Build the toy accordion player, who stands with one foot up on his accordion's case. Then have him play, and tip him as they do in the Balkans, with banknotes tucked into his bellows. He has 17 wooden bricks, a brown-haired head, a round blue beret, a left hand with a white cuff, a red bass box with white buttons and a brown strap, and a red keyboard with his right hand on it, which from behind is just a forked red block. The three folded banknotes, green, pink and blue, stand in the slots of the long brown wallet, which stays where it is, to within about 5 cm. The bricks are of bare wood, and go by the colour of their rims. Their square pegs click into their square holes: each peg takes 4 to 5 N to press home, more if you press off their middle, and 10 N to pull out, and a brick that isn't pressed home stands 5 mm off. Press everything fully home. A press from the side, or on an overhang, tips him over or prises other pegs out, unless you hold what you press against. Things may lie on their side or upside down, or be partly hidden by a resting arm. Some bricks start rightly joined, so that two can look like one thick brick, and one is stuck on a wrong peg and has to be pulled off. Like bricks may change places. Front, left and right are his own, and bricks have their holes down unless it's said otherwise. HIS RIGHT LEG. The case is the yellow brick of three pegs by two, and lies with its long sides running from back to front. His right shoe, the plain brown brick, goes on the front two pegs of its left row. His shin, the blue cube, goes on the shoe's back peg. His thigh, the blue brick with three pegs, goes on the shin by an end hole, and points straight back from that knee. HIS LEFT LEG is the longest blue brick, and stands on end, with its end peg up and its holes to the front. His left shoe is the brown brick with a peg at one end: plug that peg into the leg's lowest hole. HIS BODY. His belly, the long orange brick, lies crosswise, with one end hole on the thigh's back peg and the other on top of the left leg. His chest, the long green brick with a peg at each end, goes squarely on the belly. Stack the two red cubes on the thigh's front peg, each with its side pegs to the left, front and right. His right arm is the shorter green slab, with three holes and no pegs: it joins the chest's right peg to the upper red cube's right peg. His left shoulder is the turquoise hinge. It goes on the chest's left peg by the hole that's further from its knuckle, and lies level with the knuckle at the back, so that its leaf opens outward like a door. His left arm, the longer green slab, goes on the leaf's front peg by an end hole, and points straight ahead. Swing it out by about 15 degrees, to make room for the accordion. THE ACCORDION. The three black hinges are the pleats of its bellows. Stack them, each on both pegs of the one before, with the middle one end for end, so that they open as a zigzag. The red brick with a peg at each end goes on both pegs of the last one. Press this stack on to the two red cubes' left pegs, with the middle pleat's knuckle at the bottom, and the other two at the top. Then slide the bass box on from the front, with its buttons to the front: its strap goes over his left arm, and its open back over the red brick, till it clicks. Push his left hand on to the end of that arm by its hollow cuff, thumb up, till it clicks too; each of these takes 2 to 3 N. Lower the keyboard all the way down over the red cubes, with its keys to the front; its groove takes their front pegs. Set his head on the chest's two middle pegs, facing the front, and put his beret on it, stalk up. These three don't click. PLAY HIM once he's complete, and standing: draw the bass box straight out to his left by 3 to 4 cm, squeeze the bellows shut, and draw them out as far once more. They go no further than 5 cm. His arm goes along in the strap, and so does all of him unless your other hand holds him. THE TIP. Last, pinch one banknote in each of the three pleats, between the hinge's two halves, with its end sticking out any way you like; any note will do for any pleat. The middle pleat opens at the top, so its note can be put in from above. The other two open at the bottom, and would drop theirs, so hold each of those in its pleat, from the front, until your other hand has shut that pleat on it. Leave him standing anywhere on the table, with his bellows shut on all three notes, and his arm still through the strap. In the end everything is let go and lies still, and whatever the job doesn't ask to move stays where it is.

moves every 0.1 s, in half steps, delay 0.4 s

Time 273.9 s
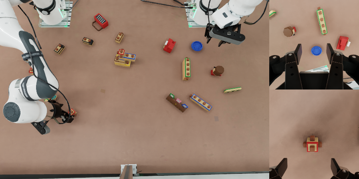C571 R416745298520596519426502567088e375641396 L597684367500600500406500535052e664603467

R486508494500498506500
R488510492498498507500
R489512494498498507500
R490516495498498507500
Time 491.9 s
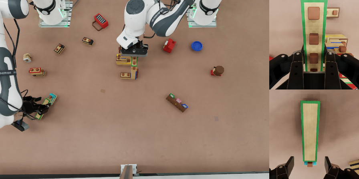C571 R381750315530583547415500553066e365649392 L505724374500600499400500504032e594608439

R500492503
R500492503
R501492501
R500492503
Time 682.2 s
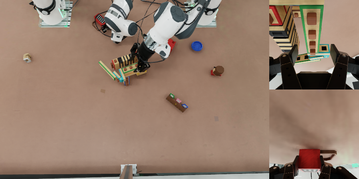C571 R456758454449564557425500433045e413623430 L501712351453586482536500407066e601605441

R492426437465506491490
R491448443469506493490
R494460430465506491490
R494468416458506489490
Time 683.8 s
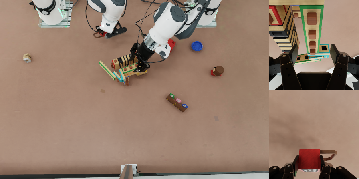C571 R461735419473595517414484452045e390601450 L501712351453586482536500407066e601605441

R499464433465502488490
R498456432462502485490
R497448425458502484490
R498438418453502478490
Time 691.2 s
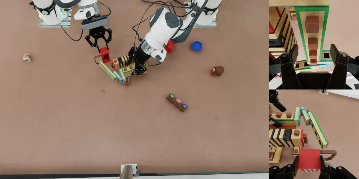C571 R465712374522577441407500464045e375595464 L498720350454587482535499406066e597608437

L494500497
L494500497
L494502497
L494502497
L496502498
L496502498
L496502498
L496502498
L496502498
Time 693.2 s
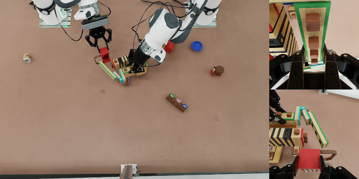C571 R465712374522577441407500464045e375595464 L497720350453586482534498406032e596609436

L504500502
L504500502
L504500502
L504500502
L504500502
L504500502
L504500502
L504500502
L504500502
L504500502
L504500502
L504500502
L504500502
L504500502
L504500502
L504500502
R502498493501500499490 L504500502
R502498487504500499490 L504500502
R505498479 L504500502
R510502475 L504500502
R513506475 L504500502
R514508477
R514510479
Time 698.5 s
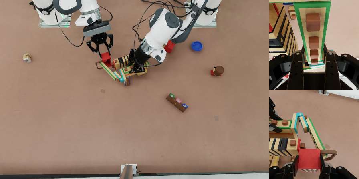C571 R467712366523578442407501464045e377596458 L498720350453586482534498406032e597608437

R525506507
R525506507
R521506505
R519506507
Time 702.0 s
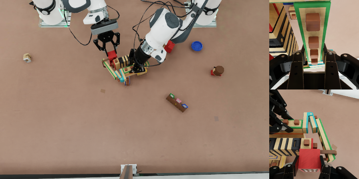C571 R475713369522578441406500465045e379597454 L498720350453587482534498406032e597608437

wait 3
R502500496
R503500492
R503500489
R505500487
R505500487
R505500490
R503500492
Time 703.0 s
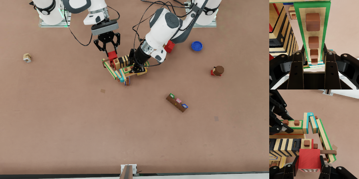C571 R476713368523578441406501465045e380597454 L498720350453587482534498406032e597608437

R503500494
R502500496
hold
hold
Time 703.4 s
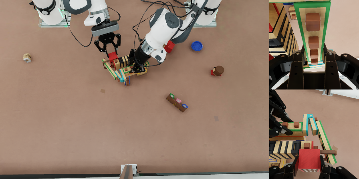C571 R476713367522578441406501465045e380598453 L498720350453587482534499406032e597608437

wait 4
R503500494
R505500493
R505500487
R508500482
R511500479
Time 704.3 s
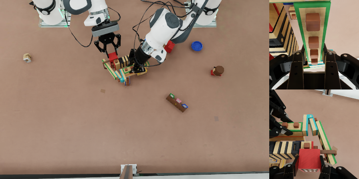C571 R477713366522578441406500465045e380598452 L498720350453587482534499406032e597608437

R511502476
R514502477
R511502476
R511500482
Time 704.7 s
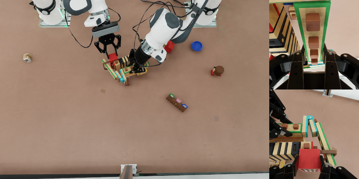C571 R477713364522578441406500465045e381598451 L498720350453587482534499406032e597608437

R509500486
R507500493
R504500496
R504498496500498500490 L497500506
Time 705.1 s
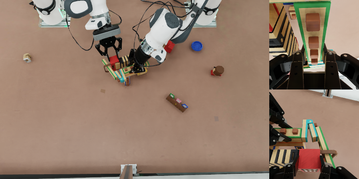C571 R478713360522578441406500465045e382599448 L498720350453587482534498406032e596608437

R505496493500496500490 L494500508503500500490
R505496487500494500490 L492502512
R506494483500494500490 L491502517503502500490
R508492482500494497490 L489502521
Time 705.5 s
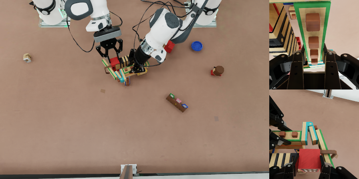C571 R479713359522578441406500465045e382599447 L498720350453587482534498406032e596608437

R508490479500494497490 L487504525506504500490
R508490479499494496490 L486504529506504500490
R508488479499496496490 L484504530506504500490
R508488479 L484504530506504500490
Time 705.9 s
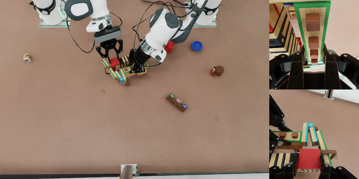C571 R479713358523578441407498462045e382600446 L498720350453587482534498406032e596608437

R507488481 L484504530506504500490
R507488481 L484504530506504500490
R507488481 L484504530506504500490
R506490486 L487502525
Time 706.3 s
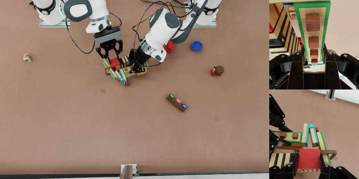C571 R479713358524578442408498460045e382600446 L498720350453587482534498406032e596608437

R506494489502500496490 L489502521503502500490
R505496493 L492502515
R506496495 L492502515
R504498499 L495500510
R503500503 L497500506501500501490
R503500503 L497500506
R503500503 L497500506
R503500503 L497500506
R503500503 L497500506
R503500503 L497500506
R503500503 L497500506
R503500503 L497500506
R503500503 L497500506
R503500503502502496520 L497500506
R503500503502502496520 L497500506
R503500503502502496520 L497500506
R503500503502502496513 L498500504
R501502504
R501502507
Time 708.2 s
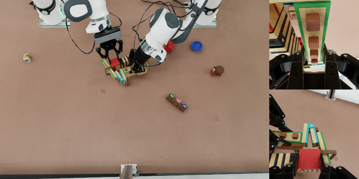C571 R479713357524578442408498460052e382600445 L498720350453587482534498406032e596608437

R501500507
R501500507
R501500507
R501500507
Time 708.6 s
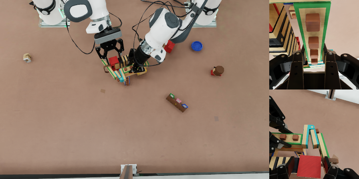C571 R480713357524578442408499461064e382600445 L497720350453586482534499406032e596608437

R501500507
R496482520
R490466531
R468440551501502501500
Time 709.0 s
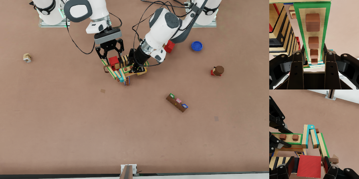C571 R480713357524578442408499461064e382600445 L497720350453586482534499406032e596608437

R446414571501502507500
R416418577501504513500
R389428574498508518500
R369450564498510521500
R389470550499508517500
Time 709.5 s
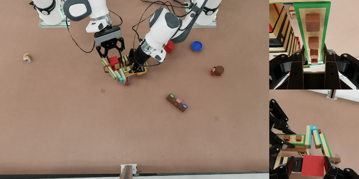C571 R481709360526579444408503461064e380598450 L497720350453586482534499406032e596608437

R389484541502508517500
R388496537506510519500
R381500535509510522500
R403498533506508516500
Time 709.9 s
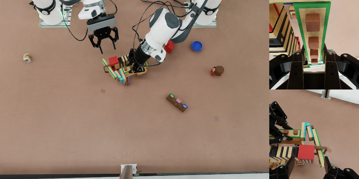C571 R469699367519580443407496464064e374595465 L497720350453586482534499406032e596608437

R401500533508508515500
R395504536509508516500
R384508535510508518500
R403506533509506513500
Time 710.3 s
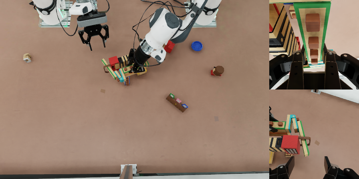C571 R457699369510583445406490468064e370595473 L497720350453586482534499406032e596608437

R403508536511506512495
R399512538514506512495
R389516538515506513495
R409510537512504511500
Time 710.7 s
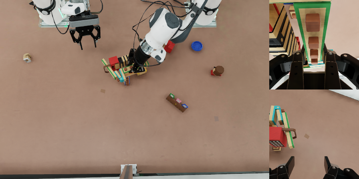C571 R444701370502585448405485472064e366595478 L497720350453586482534499406032e596608437

R408512538514504509500
R405514541514504509500
R395518542517506509500
R415514540514504506500
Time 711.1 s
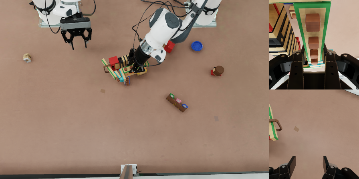C571 R432703371495588452405481475059e363595482 L497720350453586482534499406032e596608437

R412516540515504505500
R407518541515504505500
R396522540518504505500e455516543
R415516537514502504500e458514540
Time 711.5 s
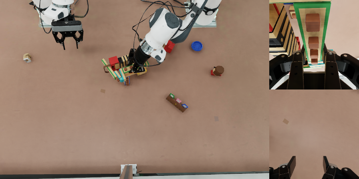C571 R420706373490590458405478477059e360596485 L497720350453586482534499406032e596608437

R413516538515502502500
R413518541517502501500
R404520543518502502500
R423516540514500501500
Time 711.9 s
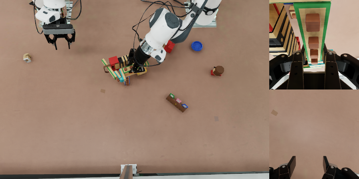C571 R408709374486592464405477478059e357597487 L497720350453586482534499406032e596608437

R420518540514500498500
R416520541514500498500
R403522542517502498500
R422518539514500498500
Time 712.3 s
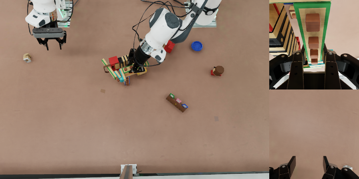C571 R396712376484594471405477479059e354597488 L497720350453586482534499406032e596608437

R422518539514500495500
R422522539514500495500
R412526542516500494500
R430520539513500494500
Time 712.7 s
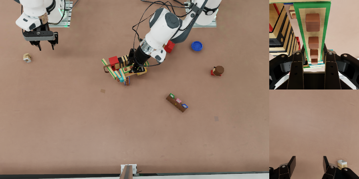C571 R385715377483596477404478480059e352598490 L497720350453586482534499406032e596608437

R427522539513500494500
R427524539512498492500
R417530540513498491500
R433526536510498493500
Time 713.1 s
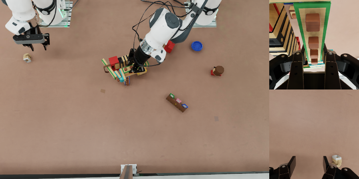C571 R373718379485598484404482481059e350598490 L497720350453586482534499406032e596608437

R433530534510498493500
R435536532509496492500
R426546532510496491500
R442542525509496492500
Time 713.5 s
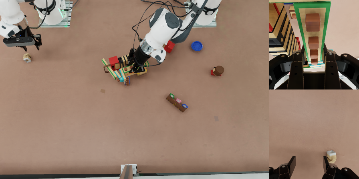C571 R361722381488599490403486482059e349599491 L497720350453586482534499406032e596608437

R442550523509496492500
R444556521509496492500
R435564521508496490500
R447554519507496493500
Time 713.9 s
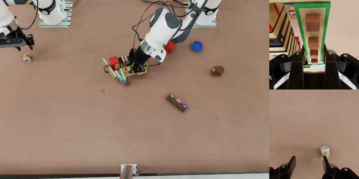C571 R351726384492599494402491483059e348599490 L497720350453586482534499406032e596608437

R452558516507496493500
R461556511506496495500
R466556510506496495500
R477544507506496495500
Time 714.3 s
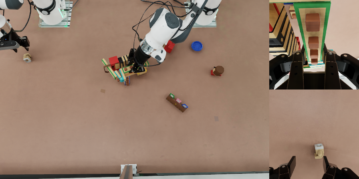C571 R342733386497600496402496483059e348598484 L497720350453586482534499406032e596608437

R491542505504496496500
R504538502503496494500
R511536501503496494500
R511534503503498494500
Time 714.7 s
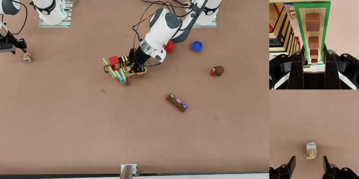C571 R335740387498600498402497483059e348596477 L497720350453586482534499406032e596608437

R511526503503498494500
R511524503503498494500
R511522503502498496500
R511522503500496494500e498502474
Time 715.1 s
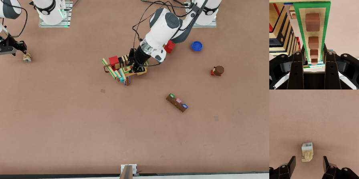C571 R334745387498600498402498482059e349596470 L497720350453586482534499406032e597608437

R513524505500498494500
R514520506503498494500
R514514506503498494500
R514510506502496496500
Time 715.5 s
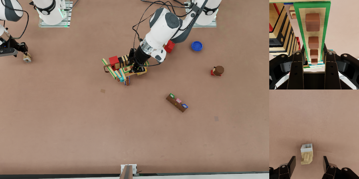C571 R333748387498600498402497483059e350596465 L497720351453586482534499406032e597608437

R513506505
R513506505
R514504506500498494500
R512504508502498496500
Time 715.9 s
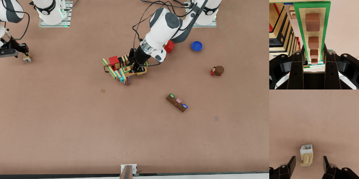C571 R333750387498600499402498483059e350596463 L497720351453586482534499406032e597608437

R512506508503498494500
R512506508503498494500
R512504508503498494500
R512504508502498496500
R512504508502498496500
R512504508502498496500
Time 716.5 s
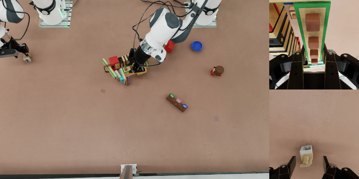C571 R333750386498600498402498482059e350596462 L497720351453586482534499406032e597608437

R512504508502498496500
R512504508502498496500
R512504508502498496500
R512504508
R511504509
R510504508
R505502506
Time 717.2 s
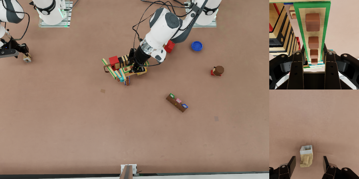C571 R333750386498600498402498482059e350596462 L497720351453586482534499406032e597608437

R504500504
R503500503
R503500503
R503500503
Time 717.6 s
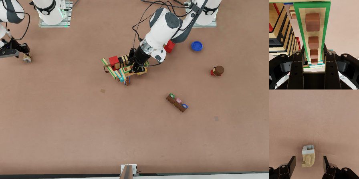C571 R335750387499600499402499481059e351596462 L497720351453586482534499406032e597608437

R503500503
R503500503
R503518503
R503532503
R499538501
R494542500
R490538498
R489534497
R489528497
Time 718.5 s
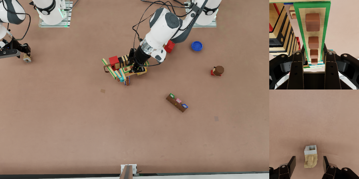C571 R336753387502600499402502482059e352596459 L497720351453586482534499406032e597608437

R489518497
R489514494
R492514491
R493516490
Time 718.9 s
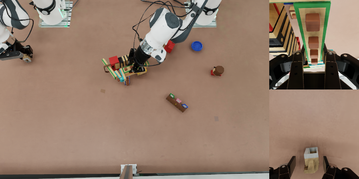C571 R336758388501600500402501482059e356597451 L497720350453586482534499406032e597608437

R493514490
R491510490
R488506489
R488500487
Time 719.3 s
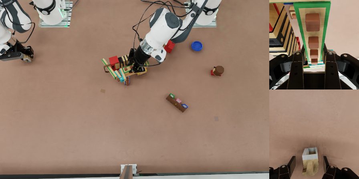C571 R336760388502600500402502482059e359598446 L497720350453586482534499406032e597608437

R489498485
R489496485
R491496487
R491496487
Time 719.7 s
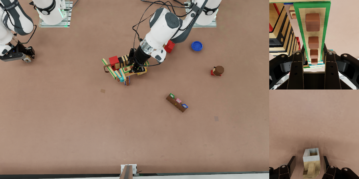C571 R336762389501600500402501482059e361598443 L497720350453586482534499406032e597608437

R491496487
R491496487
R491496487
R492498488
R493498493
R494500497
R494502500
R494502500
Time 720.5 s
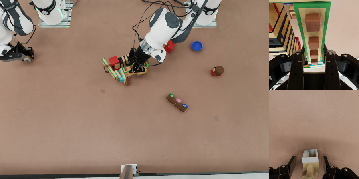C571 R336761388500600499402500482059e361599443 L497720350453586482534499406032e597608437

R494502500
R497502500
hold
hold
hold
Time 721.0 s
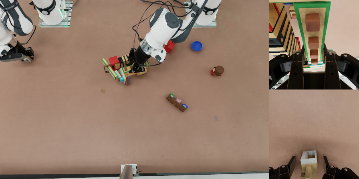C571 R335761387500600499402500482059e361599443 L497720350453586482534499406032e597608437

R497500500
R497500500
R497500500
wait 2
R497500500500500500460
R497500500500500500460
R497500500500500500460
R497500500500500500461
R499500499500498500473
R500500500500498500473
